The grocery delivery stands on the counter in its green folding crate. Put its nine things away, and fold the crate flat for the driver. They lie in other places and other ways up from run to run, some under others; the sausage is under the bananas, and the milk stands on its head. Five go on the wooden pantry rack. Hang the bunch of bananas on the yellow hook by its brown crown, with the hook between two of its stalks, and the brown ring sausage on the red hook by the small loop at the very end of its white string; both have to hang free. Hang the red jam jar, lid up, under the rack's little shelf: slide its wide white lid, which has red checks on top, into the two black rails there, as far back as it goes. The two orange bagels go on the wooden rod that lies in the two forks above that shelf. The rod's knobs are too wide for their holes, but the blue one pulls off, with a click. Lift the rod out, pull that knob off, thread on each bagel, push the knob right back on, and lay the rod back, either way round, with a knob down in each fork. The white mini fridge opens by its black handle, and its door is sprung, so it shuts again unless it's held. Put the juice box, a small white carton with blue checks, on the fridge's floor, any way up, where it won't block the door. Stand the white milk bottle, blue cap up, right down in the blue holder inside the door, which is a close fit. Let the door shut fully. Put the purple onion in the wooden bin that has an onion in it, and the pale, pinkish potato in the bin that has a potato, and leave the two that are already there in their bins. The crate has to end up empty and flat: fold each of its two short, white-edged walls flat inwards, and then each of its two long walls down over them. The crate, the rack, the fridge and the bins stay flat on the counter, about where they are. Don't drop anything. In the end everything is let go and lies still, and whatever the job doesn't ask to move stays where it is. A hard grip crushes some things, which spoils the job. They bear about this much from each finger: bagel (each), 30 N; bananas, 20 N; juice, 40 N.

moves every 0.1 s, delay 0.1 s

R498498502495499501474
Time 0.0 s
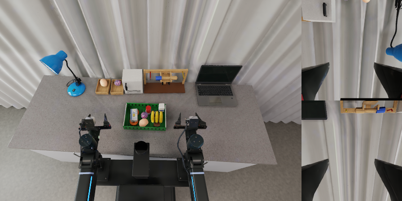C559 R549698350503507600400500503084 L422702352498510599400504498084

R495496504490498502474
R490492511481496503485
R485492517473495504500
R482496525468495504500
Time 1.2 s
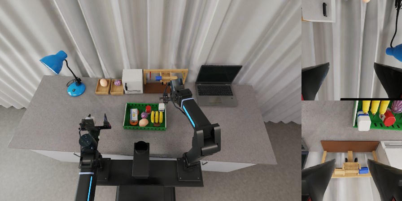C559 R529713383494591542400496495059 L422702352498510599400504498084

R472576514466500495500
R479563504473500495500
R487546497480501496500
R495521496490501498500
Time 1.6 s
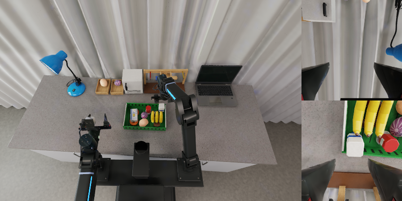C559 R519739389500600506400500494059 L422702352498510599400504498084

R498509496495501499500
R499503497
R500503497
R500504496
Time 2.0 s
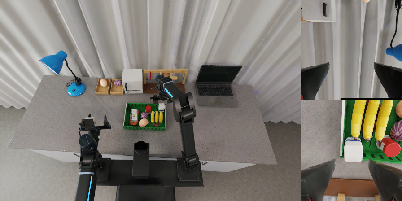C559 R518741389501600501400501495059 L422702352498510599400504498084

R500504496
R499503497
hold
hold
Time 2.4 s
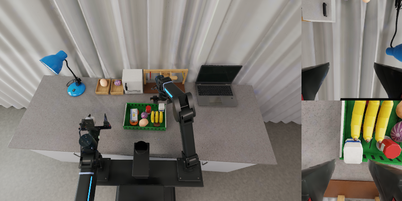C559 R518742388501600500400501495059 L422702352498510599400504498084

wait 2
R500505501
R499509501501501500500
R498517501
R497523501501502501500
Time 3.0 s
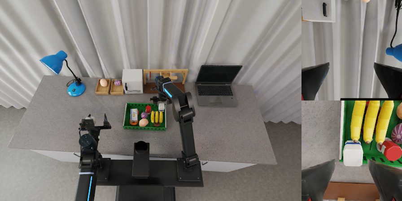C559 R518744388501600499400501496059 L422702352498510599400504498084

R497523501
R499519501
R499511502
R499507501
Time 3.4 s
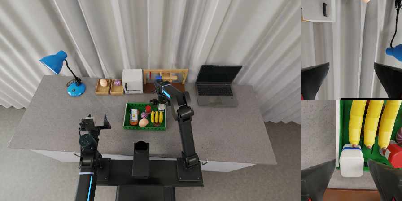C559 R518752388501600499400501497059 L422702352498510599400504498084

R499503500
R500502499
R500501499500500500460
R500501500500500500460
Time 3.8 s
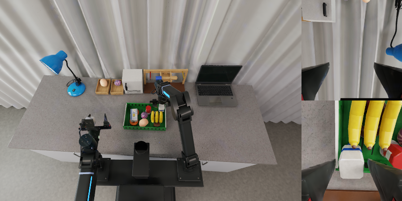C559 R517753388501600500400501497052 L422702352498510599400504498084

R500501500500500500460
R500501500500500500460
R500501500500500500460
R500501500500500500460
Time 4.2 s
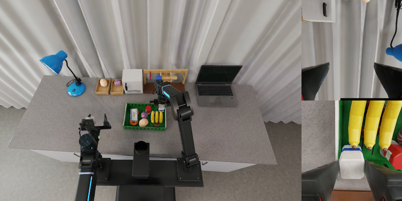C559 R517753388501600500400501497040 L422702352498510599400504498084

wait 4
R500496501 L507498501494503496476
R500492502 L513496502489507492476
R500476502 L526490506478512482487
R500461503 L537490509469516475500
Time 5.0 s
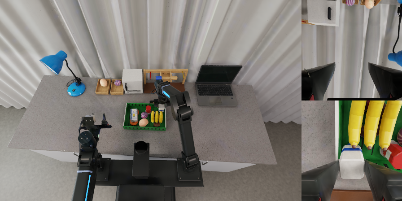C559 R517752388501600499400501497040 L424701353504521598401510501061

R497451502502502504490 L543491513463515470500
R494448500503503508490 L544495515459513468500
R485459499504507519490 L543499520456508467500
R478470500506511527490 L543501522455506467500
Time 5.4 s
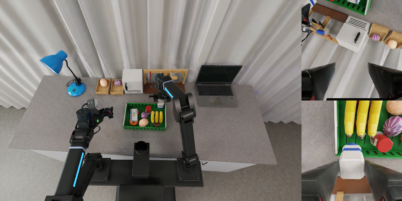C559 R515737389493600502400493500040 L439697360534556576413548504060

R471479503507512534490 L542507525453502469500
R467481507508510536490 L541510527451500470500
R465481509508507538490 L539516529449497471500
R465481509508505538490 L538520529447495472500
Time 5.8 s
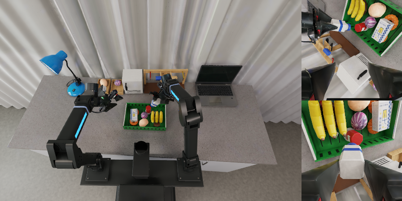C559 R506732388456589510412455513040 L454700373562571535438571467060

R467482508508502537490 L537528529445493475500
R467481508507499536490 L535533529444491477500
R474482506507497528490 L532541526443489479500
R481485504506497521490 L530546524442488480500
